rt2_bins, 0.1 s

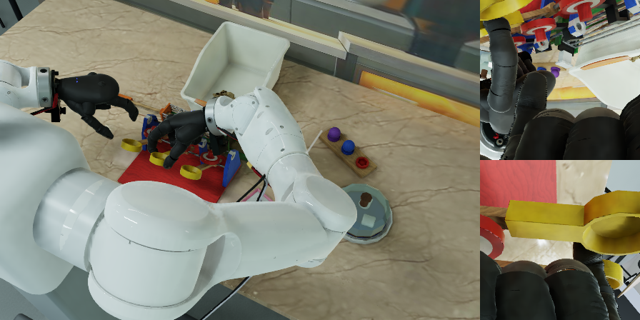R 317 20 124, -83 20 -53, -41 -85 33, 43, tips -33 -116 198, -25 -170 192, -18 -125 116, -7 -127 104, 11 -118 94. L 323 127 182, -17 -65 -74, 94 -34 7, 50, tips -24 122 213, -17 177 196, -20 130 109, -8 128 98, 9 125 91. Camera -151 -400 964, 52 26 -81, 44 -90 0

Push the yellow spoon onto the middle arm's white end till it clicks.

0 128 128 128 128 128 128 95 124 132 129 124 123 129 128 128 128 128 128 128 128 128 128 128 128 128 128 128 128 111 128 128 128 128 128 128 128 128 128 128 128 128 128 128 128
